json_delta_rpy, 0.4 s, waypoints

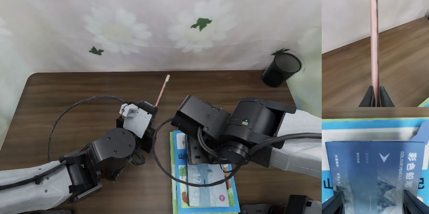R 163 -127 94, 13 -2 -99, 0 -100 2, 61. L 261 11 116, 80 -50 -33, -53 -85 0, 6. Camera 56 -3 565, 45 -2 -89, -2 -100 1

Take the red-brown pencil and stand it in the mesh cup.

{"right": {"position": {"x": 33.0, "y": 18.8, "z": 38.5}, "rotation": {"roll": 5.5, "pitch": 0.0, "yaw": -2.5}, "grip": 0.61}, "left": {"position": {"x": 0.0, "y": -13.5, "z": 5.4}, "rotation": {"roll": -1.2, "pitch": -2.5, "yaw": 0.2}, "grip": 0.00}}
